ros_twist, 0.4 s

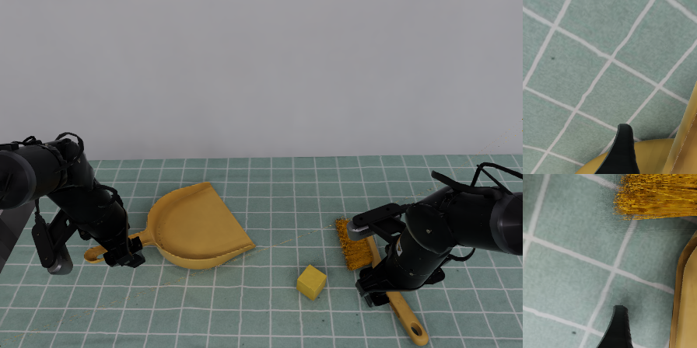R 321 -131 18, 11 2 -99, 36 -93 2, 69. L 383 295 56, 15 -11 -98, 84 54 7, 67. Camera 32 58 591, 69 3 -73, 1 -100 -2

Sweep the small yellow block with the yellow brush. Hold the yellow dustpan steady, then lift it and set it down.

right_twist: {linear: {x: -0.002, y: 0.000, z: 0.001}, angular: {x: 0.00, y: 0.00, z: 0.00}}
right_gripper: {position: 0.068}
left_twist: {linear: {x: 0.000, y: 0.001, z: -0.001}, angular: {x: 0.00, y: 0.00, z: 0.00}}
left_gripper: {position: 0.066}
